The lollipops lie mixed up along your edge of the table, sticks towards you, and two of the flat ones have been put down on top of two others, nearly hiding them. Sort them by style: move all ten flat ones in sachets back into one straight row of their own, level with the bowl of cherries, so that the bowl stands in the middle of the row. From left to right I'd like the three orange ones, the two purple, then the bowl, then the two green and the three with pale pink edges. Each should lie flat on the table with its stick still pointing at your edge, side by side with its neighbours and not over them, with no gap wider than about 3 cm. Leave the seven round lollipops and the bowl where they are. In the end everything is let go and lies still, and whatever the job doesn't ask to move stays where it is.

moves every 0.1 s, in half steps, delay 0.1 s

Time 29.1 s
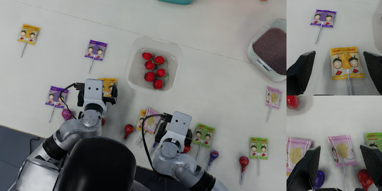C575 R522755300523574563594501465059e547726242 L467752329508555583599502489073e429737266

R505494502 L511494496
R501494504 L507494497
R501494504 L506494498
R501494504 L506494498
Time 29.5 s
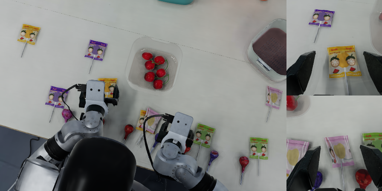C575 R523755299524573563593501464059e548726241 L468751328508555583599502489073e430738266

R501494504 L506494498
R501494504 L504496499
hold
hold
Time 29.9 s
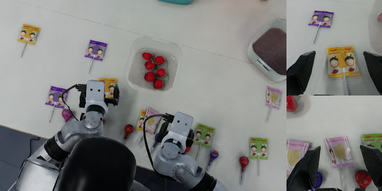C575 R523754300525573564593501463059e548726241 L468751328509554584599501489073e431738266

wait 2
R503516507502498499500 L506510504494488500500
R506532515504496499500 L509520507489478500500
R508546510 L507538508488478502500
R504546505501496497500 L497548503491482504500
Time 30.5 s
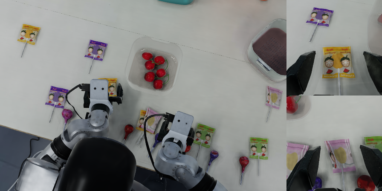C575 R524757301524571566594501465059e547726240 L470752329503557582600500496073e435739266

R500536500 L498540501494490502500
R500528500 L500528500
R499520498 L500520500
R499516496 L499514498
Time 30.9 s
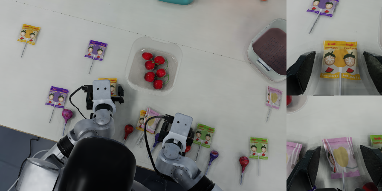C575 R524762302523570567594501466059e546727238 L470758329497559580600501502073e437739266

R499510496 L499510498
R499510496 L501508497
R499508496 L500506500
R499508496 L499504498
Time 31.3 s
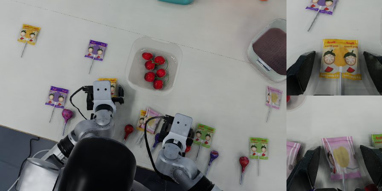C575 R524763302524570568594501466059e546727238 L470760329497559580600501502073e437739265

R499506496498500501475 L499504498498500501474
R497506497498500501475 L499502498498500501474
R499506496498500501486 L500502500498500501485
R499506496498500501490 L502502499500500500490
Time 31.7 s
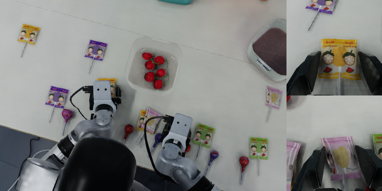C575 R524763302523570568594501467045e546727238 L470760329497560580600501502057e437739265

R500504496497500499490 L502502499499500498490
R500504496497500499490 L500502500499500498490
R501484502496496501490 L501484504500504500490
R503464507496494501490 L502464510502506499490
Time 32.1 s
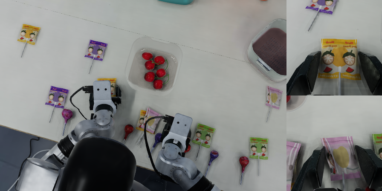C575 R524763302523570568594501467045e547727238 L470760329497560580600501502057e437739266

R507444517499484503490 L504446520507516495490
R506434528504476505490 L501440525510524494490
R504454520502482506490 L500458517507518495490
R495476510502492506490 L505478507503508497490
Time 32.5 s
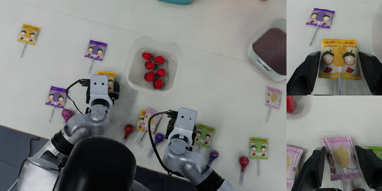C575 R526756304517572568597500475045e551722240 L470752332505557582600500493057e435738269

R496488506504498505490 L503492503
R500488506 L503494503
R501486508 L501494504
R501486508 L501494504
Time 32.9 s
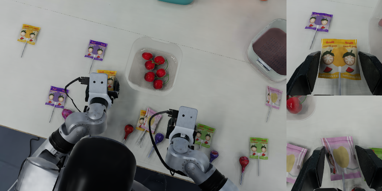C575 R525755304514572568597502478045e552720241 L470751332507557582600500491057e434738270

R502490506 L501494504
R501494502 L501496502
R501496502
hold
